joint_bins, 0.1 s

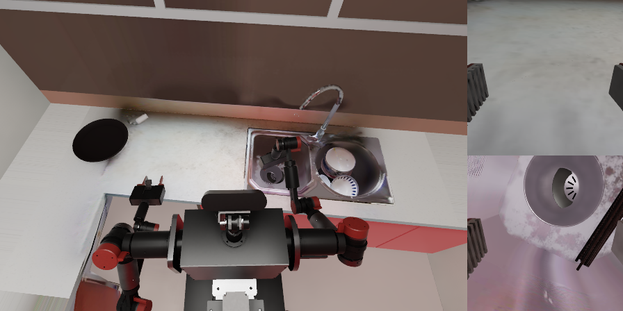R joints 142 -101 -93 -70 -7 112 -13, 486 -209 235, 19 -2 -98, 33 -94 8, 70. L joints -51 -89 107 -141 27 35 -19, 396 396 282, 93 -1 -36, -1 -100 2, 70. Camera -189 6 1429, 53 -1 -85, -2 -100 0

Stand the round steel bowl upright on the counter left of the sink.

125 130 133 129 130 123 132 253 128 128 128 128 128 128 128 255
